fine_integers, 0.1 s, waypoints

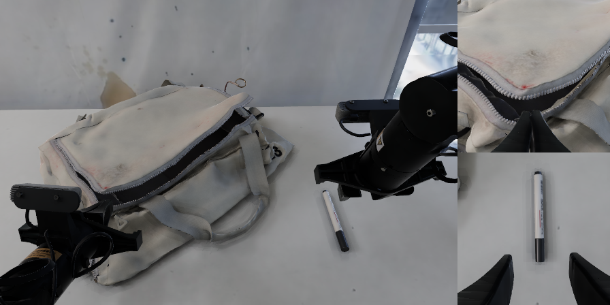R 324 -221 136, 38 1 -93, 3 -100 1, 42. L 317 169 107, 94 -10 -32, -11 -99 0, 0. Camera -5 -26 484, 77 0 -64, 0 -100 -1
32387,-22056,13643,-30826,-505,-6008,4225,31702,16911,10731,25000,-1365,17925,0

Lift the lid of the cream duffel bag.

32410,-22089,13660,-30829,-488,-6017,4294,31638,16780,10482,25003,-1505,17634,0
